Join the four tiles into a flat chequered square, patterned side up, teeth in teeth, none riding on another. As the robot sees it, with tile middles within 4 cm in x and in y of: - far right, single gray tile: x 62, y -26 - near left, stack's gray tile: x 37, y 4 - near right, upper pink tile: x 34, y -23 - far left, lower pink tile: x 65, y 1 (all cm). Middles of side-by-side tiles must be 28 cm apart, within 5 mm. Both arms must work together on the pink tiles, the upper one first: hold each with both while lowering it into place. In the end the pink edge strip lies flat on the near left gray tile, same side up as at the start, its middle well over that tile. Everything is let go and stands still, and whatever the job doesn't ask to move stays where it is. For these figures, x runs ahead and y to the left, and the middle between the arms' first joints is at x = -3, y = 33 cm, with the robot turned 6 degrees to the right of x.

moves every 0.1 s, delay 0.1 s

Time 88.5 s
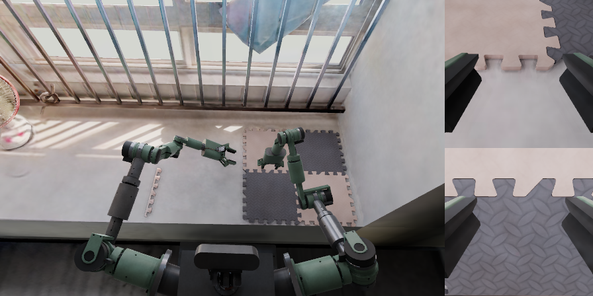C560 R559828409498599510600502496060e590791348 L512829425584554497496500400059e426728376

R541470497508500500500 L462466492
R540469497509500500500 L462466492
R540469498509501501500 L463466492
R541470497508501501500 L462466492
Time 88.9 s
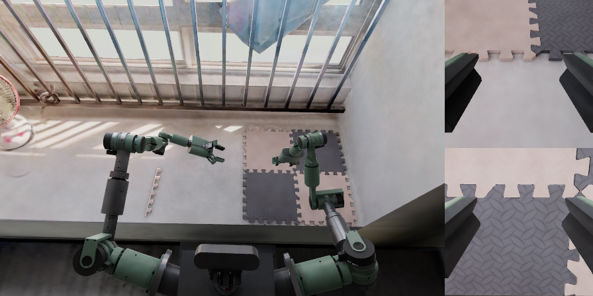C560 R576814407498597523600503496060e602793348 L496815422584554497496500400059e416710377

R541470497508500501500 L462467492
R540469497508500501500 L462467491
R541469497508500501500 L462467491
R524482499505500500500 L478480496
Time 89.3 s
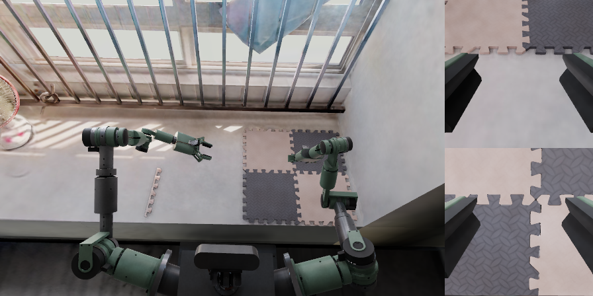C560 R593801405496594534600505497060e613791349 L480802419584554497496500400059e406696375

R507495500 L494493500
hold
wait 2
L501501498e500500500
L502502494500502500500e499501500
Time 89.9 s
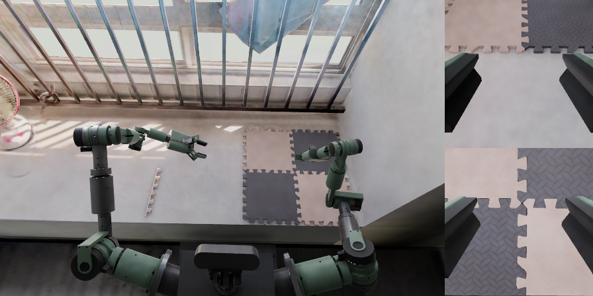C560 R597798405497593537600505496060e618790349 L476798418584554497497501400059e402692374

L504503487500506500500e497503501
L505504480501510500500e495505502
L505506474501512500500e494506502
L504508469501514500500e493507502
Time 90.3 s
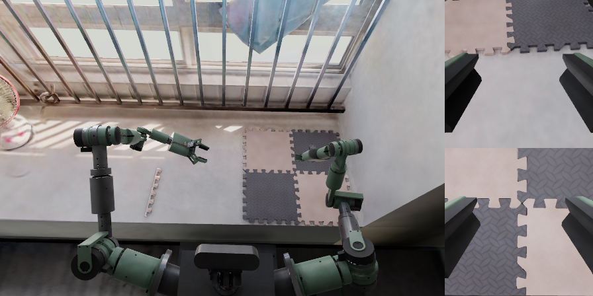C560 R597798405497593537600505496060e618790349 L478800411583554489486501401059e401693374

L502509466502516501500e491509503
L499509463502518501500e489510503
L496509461503520500500e489512503
L491511461504521500500e488513503
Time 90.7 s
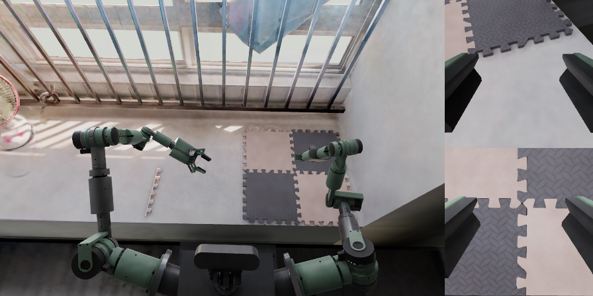C560 R597798405497593537600505496060e618790349 L478803396578555470461504408059e397697375

L486513462504522500500e487513503
L481514464505522501500e486514503
L476516467506522501500e485513502
L471516472507522501500e485514502
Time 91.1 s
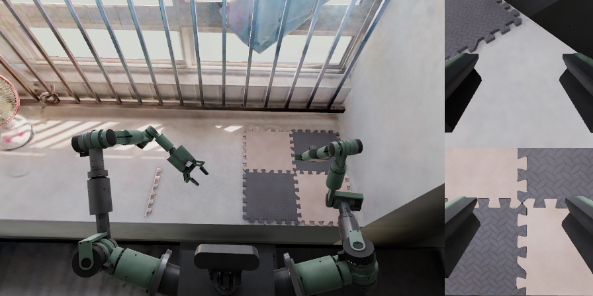C560 R597798405497593537600505496060e618790349 L471809381565558451434510426059e392702377

L466518477507522502500e484515501
L463520483508522502500e484516501
L459521489508521503500e484516500
L457521495508520504500e483515500
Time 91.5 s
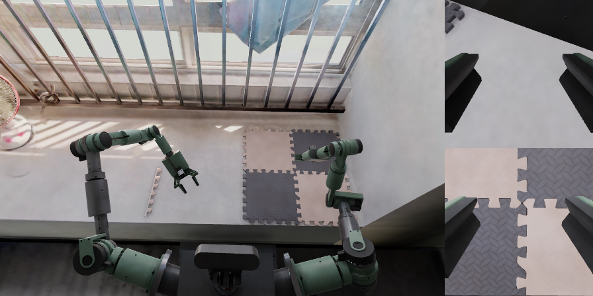C560 R597798405497593537600505496060e618790349 L456816373545566440413516453059e385708377

L455522500509518504500e483514499
L454522505509517504500e483513498
L453520510509516505500e484513498
L454519513508514506500e485512498
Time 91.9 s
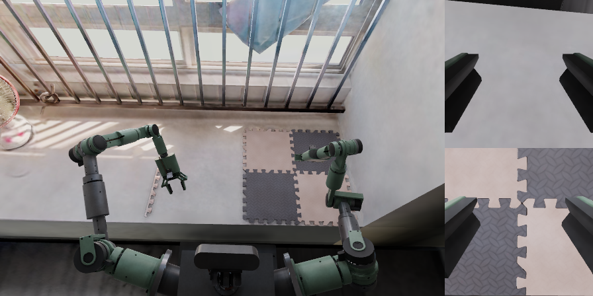C560 R597798405497593537600505496060e618790349 L437825374524576440403515480059e378713377

L454518515508513506500e486511497
L456516516508512506500e486510497
L459513517507510506500e487509497
L462511517506508505500e488509497
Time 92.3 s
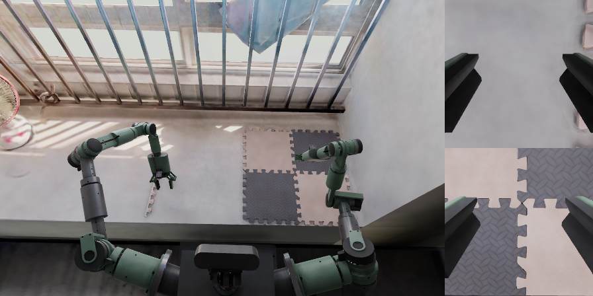C560 R597798405497593537600505496060e618790349 L418832381507584447400508500059e373718376

L466509516505507505500e489507497
L471507514505505505500e492506497
L477506511504504504500e493504498
L483504508502503502500e495503498
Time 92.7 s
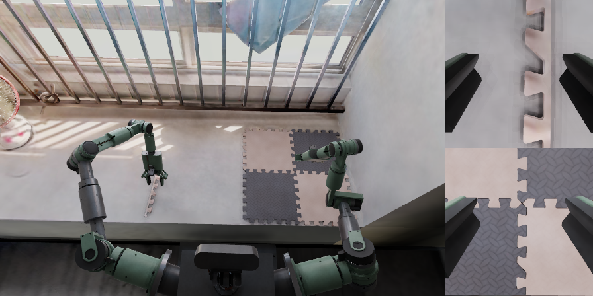C560 R597798405497593537600505496060e618790349 L405836388496588453400501510059e369721375

L491502505e497502499
L497500501e498501499
hold
hold
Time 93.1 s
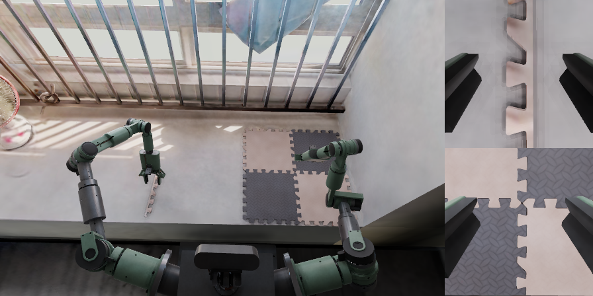C560 R597798405497593537600505496060e618790349 L402836390494589455401500512059e368722375

hold
hold
L500503500501500500491
L501505500501500500491
L501506500500500500493
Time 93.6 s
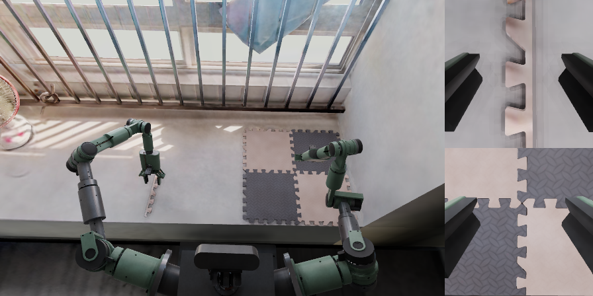C560 R597798405497593537600505496060e618790349 L402837390494589455401500512054e367722375

L501505499
L501505499
L501504500
L502504500
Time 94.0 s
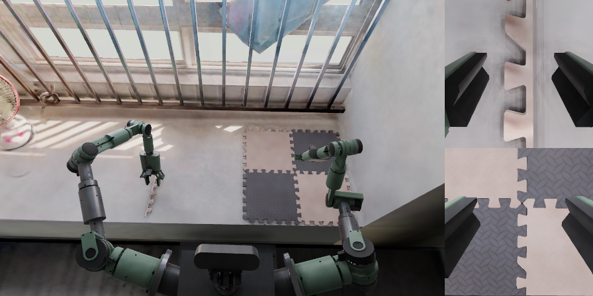C560 R597798405497593537600505496060e618790349 L402839390494589455401499511049e368723375

L501503500
L501503499500501499500
L501503499
L501502500
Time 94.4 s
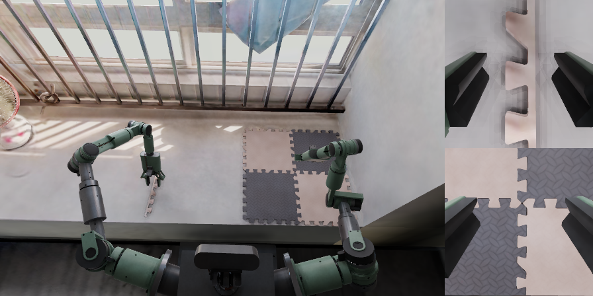C560 R597798405497593537600505496060e618790349 L402840390494589455401500512049e368724375

hold
L500502500
L500503500
L500502500
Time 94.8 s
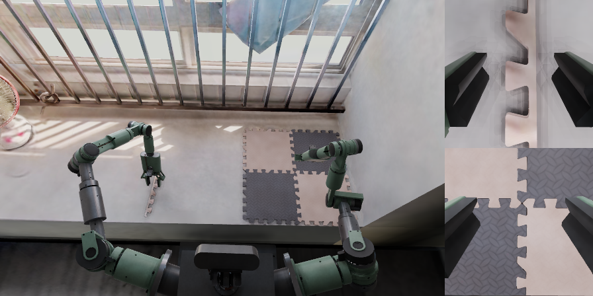C560 R597798405497593537600505496060e618790349 L402841390494589455401500512049e368724375

L500502500
L500502500
L500503499
L500503500
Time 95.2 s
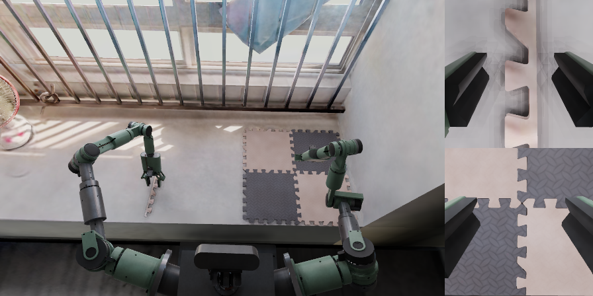C560 R597798405497593537600505496060e618790349 L402842390495589455401500512049e368725375

L500502500
L500501500
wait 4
L500500499499499500500
hold
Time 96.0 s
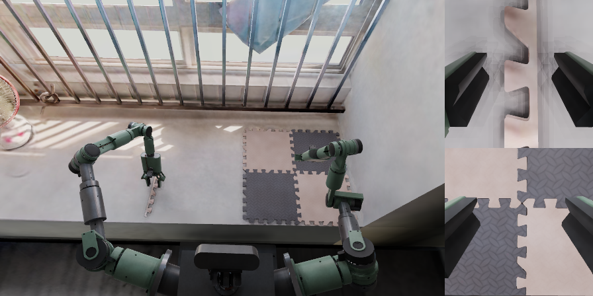C560 R597798405497593537600505496060e618790349 L402843390495589455401500512049e368726375

L500502500
L500504501
L500504500
L500504500
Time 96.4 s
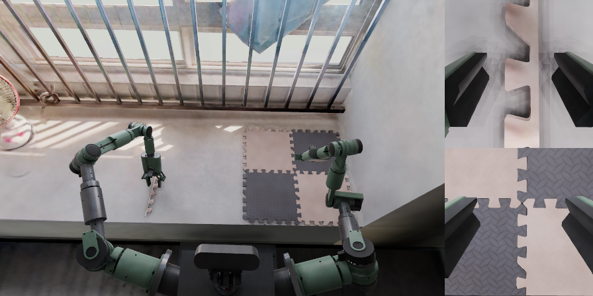C560 R597798405497593537600505496060e618790349 L402844390495589455401500512049e369727375

L500503500
hold
L500501500500500500460
L500500500500500500460
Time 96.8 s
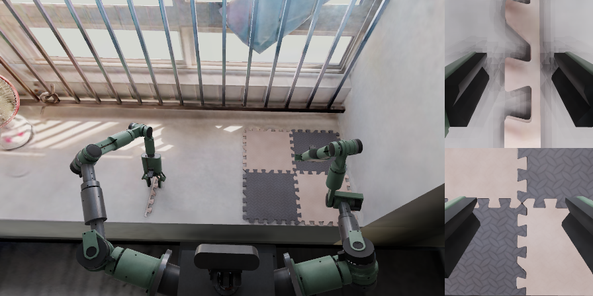C560 R597798405497593537600505496060e618790349 L402845390495589455401500512044e369727375

L500500500500500500461
L500500500500500500478
L499500500500500500478
L500500500500500500478
